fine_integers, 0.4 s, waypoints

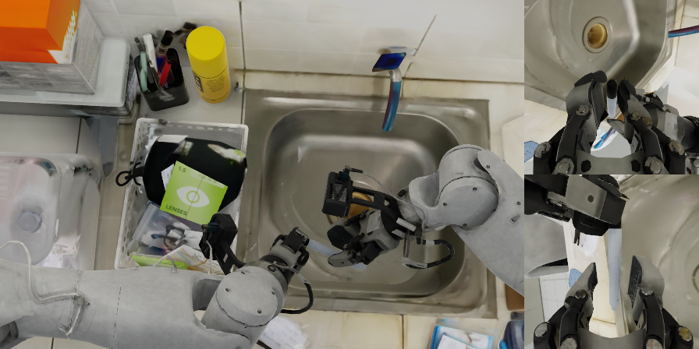R 362 -120 105, -30 70 -65, 80 -18 -57, 38. L 378 -59 116, 52 -36 -77, 67 -39 63, 12. Camera 235 -3 1118, 24 0 -97, 1 -100 0
36202,-11989,10453,-19199,-12319,-1695,3771,37841,-5884,11600,21774,12202,3971,1206

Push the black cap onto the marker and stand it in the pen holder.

36311,-16655,13294,-19291,-12305,-1751,3844,38399,-4806,12359,21941,11253,4568,0
